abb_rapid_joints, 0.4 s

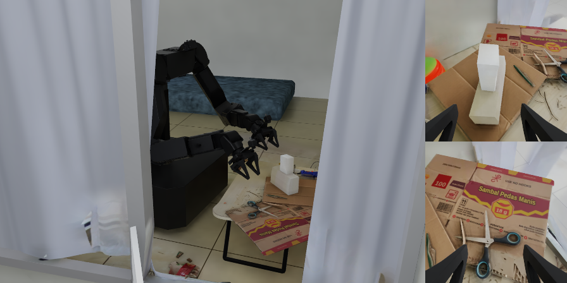R joints -20 17 17 -92 -9 -37 62, 636 -295 160, 69 -27 -67, -37 -93 0, 57. L joints 27 -16 -48 93 28 16 -38, 617 3 172, 75 -46 -48, -52 -85 0, 64. Torso joints 300. Base. Camera 1122 -1673 827, -40 85 -34, 90 43 0
T_ROB_R: MoveAbsJ [-19.9,16.7,17.1,-91.7,-9.4,-37.4,62.3], vmax, fine, tool0;
T_ROB_R: g_MoveTo 56.7;
T_ROB_L: MoveAbsJ [26.9,-16.2,-48.3,93.4,28.2,16.2,-38.3], vmax, fine, tool0;
T_ROB_L: g_MoveTo 63.6;
Set_torso [300.0];
Set_base [0.0,0.0,0.0];

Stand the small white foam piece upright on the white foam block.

T_ROB_R: g_MoveTo 58.1;
T_ROB_L: MoveAbsJ [26.9,-16.3,-48.3,93.8,28.2,16.2,-38.4], vmax, fine, tool0;
T_ROB_L: g_MoveTo 64.0;
